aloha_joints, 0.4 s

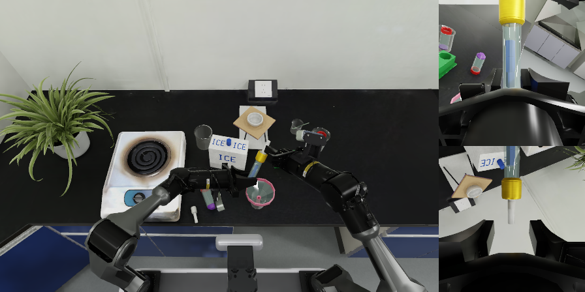R joints 27 64 -77 4 47 31, 290 -133 385, 76 44 -48, -18 85 49, 43. L joints -31 94 -61 79 -52 90, 272 -69 267, 12 -98 -16, -87 -18 46, 22. Camera -117 17 998, 57 1 -82, 0 -100 -2
[-0.550, 1.642, -1.062, 1.384, -0.904, 1.576, 0.25, 0.466, 1.122, -1.347, 0.077, 0.816, 0.533, 0.51]

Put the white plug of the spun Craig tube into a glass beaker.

[-0.550, 1.642, -1.062, 1.384, -0.904, 1.576, 0.00, 0.456, 1.179, -1.342, 0.100, 0.751, 0.514, 0.50]
